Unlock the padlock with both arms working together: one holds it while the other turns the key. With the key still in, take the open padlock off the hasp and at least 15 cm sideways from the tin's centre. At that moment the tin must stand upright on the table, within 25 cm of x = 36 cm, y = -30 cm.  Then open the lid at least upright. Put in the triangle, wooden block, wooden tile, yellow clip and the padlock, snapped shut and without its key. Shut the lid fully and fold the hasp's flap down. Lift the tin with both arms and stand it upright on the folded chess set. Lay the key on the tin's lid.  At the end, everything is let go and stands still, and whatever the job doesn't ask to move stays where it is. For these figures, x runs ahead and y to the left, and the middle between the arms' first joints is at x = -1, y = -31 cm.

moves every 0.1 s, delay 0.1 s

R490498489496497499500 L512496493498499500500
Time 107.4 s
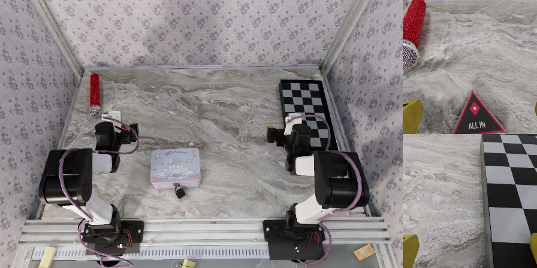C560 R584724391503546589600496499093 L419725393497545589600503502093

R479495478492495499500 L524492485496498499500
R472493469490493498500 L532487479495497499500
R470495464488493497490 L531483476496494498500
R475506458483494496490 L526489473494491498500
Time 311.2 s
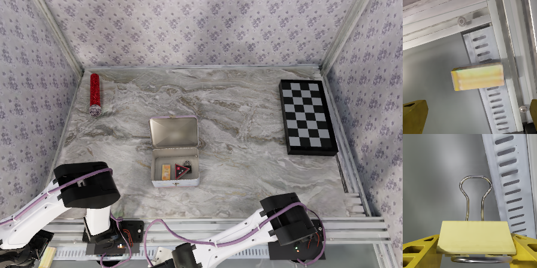C560 R486730265491600503527500596051 L376723269480598507527499596084

R493492532500514503500 L497523503503493500500
R492490538500517503500 L495523501503491500500
R494491539500517503500 L493521500502491501500
R496495535500515502500 L494518501501493501500
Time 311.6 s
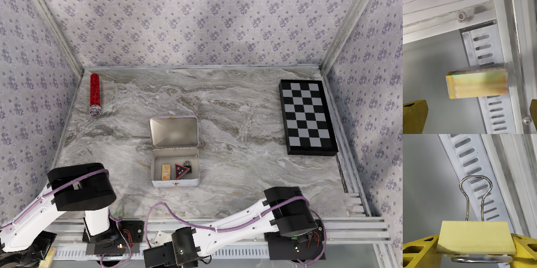C560 R484727274487599503540503592051 L376730269481598507522497598084

R496495538500516502500 L495517502501494501500
R496494539500517502500 L496516502500495501500
R496495535501515502500 L498515501500496501500
R495494537500516502500 L500515501500497500500
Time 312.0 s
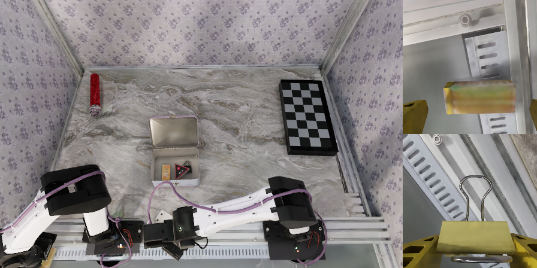C560 R482724287485599504555505583051 L375735269480598507517497598084

R493491538500517503500 L500515501
R493491535501516503500 L500513501
R494490537501517503500 L501510501
R495491539500517502500 L501506501
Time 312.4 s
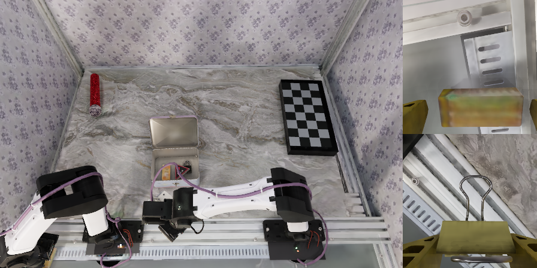C560 R479721298482598506568508573051 L374738269479598507516497599084

R496492536501515501500 L501504502
R495493539500517502500 L503504502
R495495538500517501500 L504505503
R496499534500515500500 L504505503
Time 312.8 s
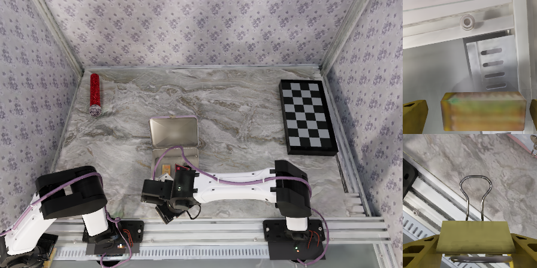C560 R478717309479597508577512562051 L374738269478597506516497599084

R495500538500517499500 L504505503
R495505539499518498500 L504504503
R496509535499516497500 L504504503
R497512538499517497500 L504504502
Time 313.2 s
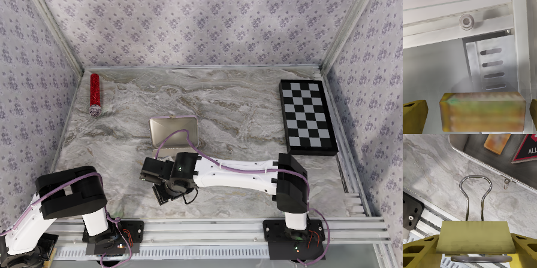C560 R475710322474596512587517546051 L374739269478597506516497599084

R496513539499517497500 L503503501
R495513535499515497500 L503503501
R495515539499517498500 L503503501501499499494
R495518541498518497500 L503503501501499499494
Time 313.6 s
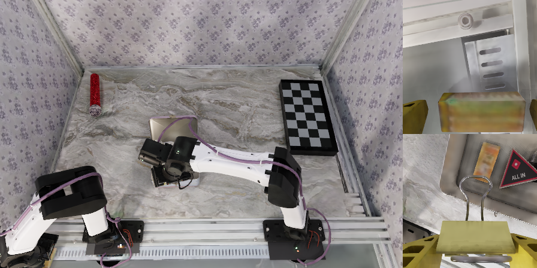C560 R473708333474595515593521531051 L374739269479597506516497599083

R496519536498516497500 L503503501501499499488
R496522534498516497500 L503503502501499499488
R498525531498515497500 L503503502501499499488
R497524526499512497500 L503503501501499499488
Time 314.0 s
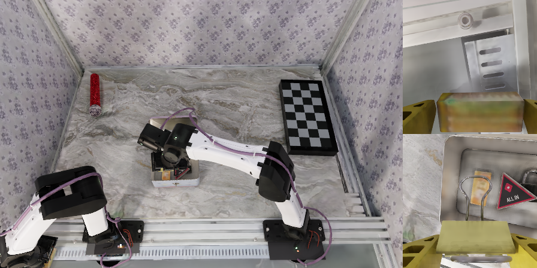C560 R472708344474595518596523516051 L374739269479597506516497599069

R498524523499510497500 L503503501501499499488
R499522516499507496500 L503503501501499499494
R499520511500505496500 L503503502501499499494
R500520508500503496500 L503495502501499499494
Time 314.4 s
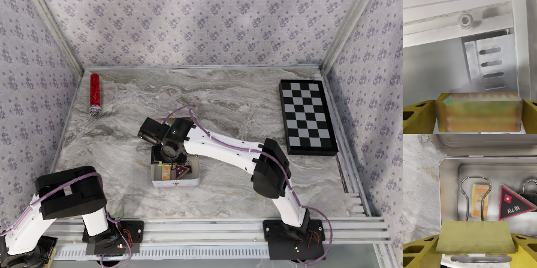C560 R471710349475595519597524507051 L374739269479597506516497599067

R501521507500502495500 L503488502500499499504
R501521507500502495500 L503483501
R501521507500502495500 L501481500
R501521507500502495500 L499479499
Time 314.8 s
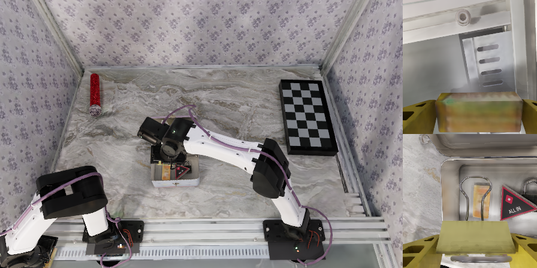C560 R471710349474595519597525507051 L375738269480598507516496599067

R501521507500502495500 L499480499
R501521507500501495500 L500480500
R502518506500501496500 L500480499
R502513506501501497500 L499483499
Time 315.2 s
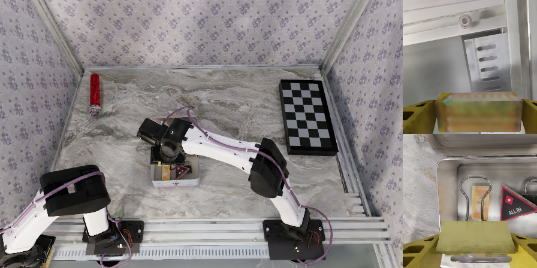C560 R471712349476595518597523506051 L374735269479598507516496599067

R502511506501501497500 L499484499
R502511506501501497500 L500483499
R502511506501501497500 L499484499
R502511506501501497500 L499486499
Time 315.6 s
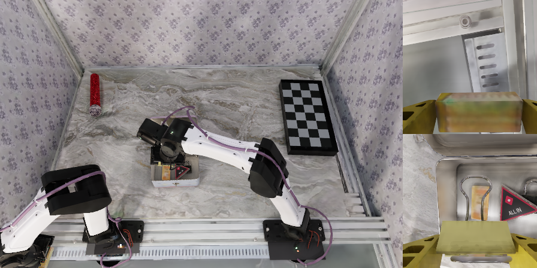C560 R471712349476595518597523506051 L374733269480598507516496599067

R502511506501501497500 L499488499
R502511506501501497500 L499489499
R502511506501501497500 L499489499
R502511506501501497500 L498489499
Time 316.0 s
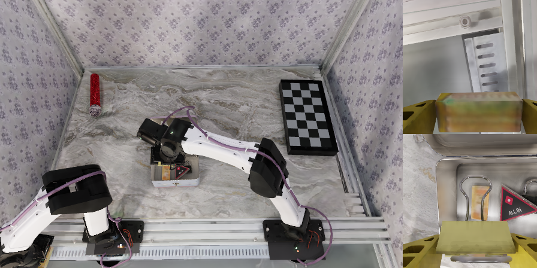C560 R471712349476595518597523506051 L375733269480598507516496599067

R502511505 L498489499
R501508504 L498489499
R501504502 L498488499
R500502501 L498489499
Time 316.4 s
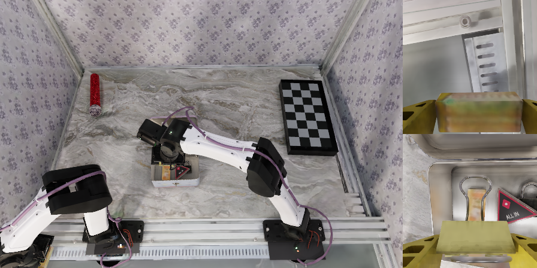C560 R472714350478596518598521505051 L375732269480598507515496599067

R500502501 L498490498
L500493499
R500502501 L499493499
R500502501 L499493499
R500502501 L499493498
R500502501 L499493498
R500502501 L499493498
L499493498
L499493499
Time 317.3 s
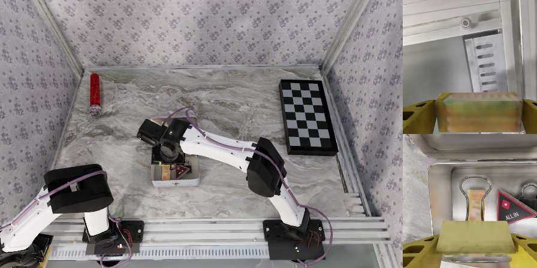C560 R472715350479596519598521505051 L374731269480598507515496599067

L499494499
L500496499
L500498499
hold
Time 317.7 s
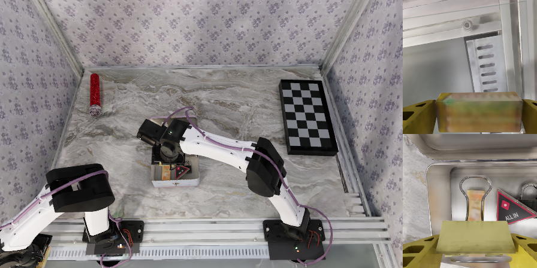C560 R472715350479596519598520505051 L374730269479598507515497599067

L500498499
hold
R500508499 L501495514500504499500
R499516498 L502491528500508499500
R499524497 L502488540501510499500
R498521498 L504491528501506498500
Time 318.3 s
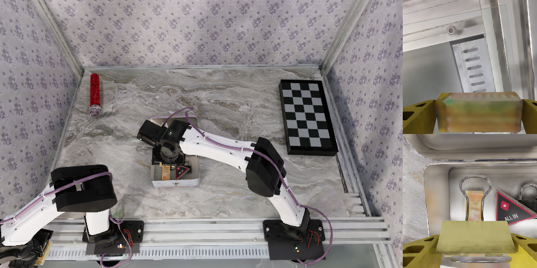C560 R472716350480596519598520505051 L374729273479598508520497598067

R496520498 L505493527501504497500
R493520499501500503500 L505492531501505497500
R495525498 L505489540501508497500
R495519498 L504491528501505498500
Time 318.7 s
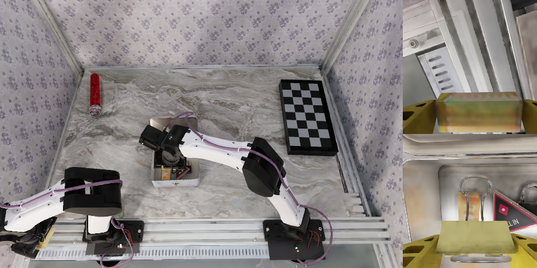C560 R473723350481597518598518505051 L374726286482598511533495594067

R494519498 L504491526500503498500
R493519498 L505492530500504497500
R494523498 L504490539500507498500
R495519497 L503492527501503499500
